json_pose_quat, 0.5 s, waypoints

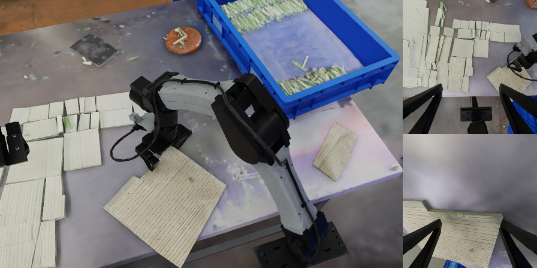R 338 -6 24, -12 17 -98, 52 -83 -21, 98. L 271 289 306, 44 -3 -90, -2 -100 2, 98. Camera -109 31 813, 52 -17 -84, -31 -95 0
{"right": {"position": [0.338, -0.006, 0.024], "rotation": [0.099, -0.955, -0.277, 0.035], "gripper": 0.098}, "left": {"position": [0.271, 0.289, 0.306], "rotation": [0.012, 0.974, -0.008, 0.226], "gripper": 0.098}}

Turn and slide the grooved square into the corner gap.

{"right": {"position": [0.318, 0.036, 0.024], "rotation": [0.090, -0.924, -0.370, 0.043]}}
